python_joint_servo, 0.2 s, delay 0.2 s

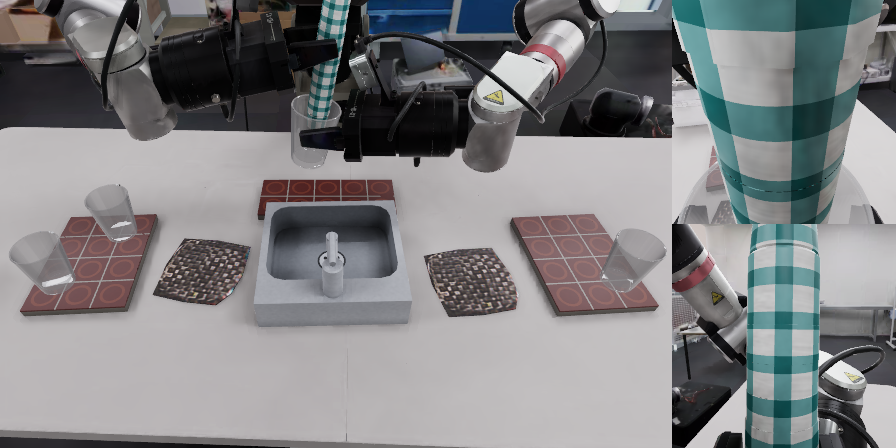R joints -31 -39 26 -100 43 -65 -2, 259 9 376, -20 97 14, 98 21 -3, 32. L joints -31 39 -35 -90 -50 -59 16, 261 -9 261, -12 -99 -8, -99 13 -4, 66. Camera 811 32 600, -72 -1 -69, -2 100 0
right.servo_j([-0.542, -0.685, 0.456, -1.751, 0.759, -1.130, -0.037])
right.gripper.move(0.032)
left.servo_j([-0.540, 0.685, -0.619, -1.579, -0.872, -1.029, 0.287])
left.gripper.move(0.066)

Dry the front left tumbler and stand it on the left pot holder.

right.servo_j([-0.521, -0.715, 0.435, -1.860, 0.771, -1.040, 0.021])
right.gripper.move(0.000)
left.servo_j([-0.508, 0.644, -0.626, -1.527, -0.881, -1.009, 0.335])
left.gripper.move(0.024)
